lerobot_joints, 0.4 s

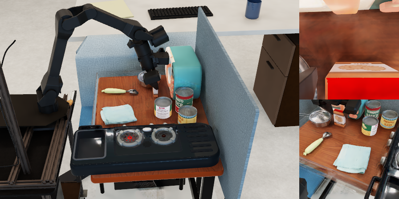R joints 16 110 79 -41 5 15, 411 104 54, 31 0 -95, 1 -100 1, 65. Camera 304 -1073 820, 6 81 -58, 100 -7 0
{"j1.pos": 16.4, "j2.pos": 110.3, "j3.pos": 79.0, "j4.pos": -41.0, "j5.pos": 5.3, "j6.pos": 15.0, "grip.pos": 76}

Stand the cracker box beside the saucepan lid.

{"j1.pos": 16.4, "j2.pos": 109.1, "j3.pos": 81.9, "j4.pos": -45.0, "j5.pos": 5.5, "j6.pos": 15.1, "grip.pos": 76}
